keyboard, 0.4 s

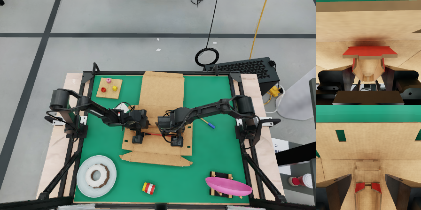R 97 985 270, 0 100 -1, -10 -1 -99, 57. L -56 997 287, 70 71 -7, 10 -1 99, 45. Camera 1012, -1 91 40, 100 1 0

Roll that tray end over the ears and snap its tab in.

R> d1 f3 L> x5
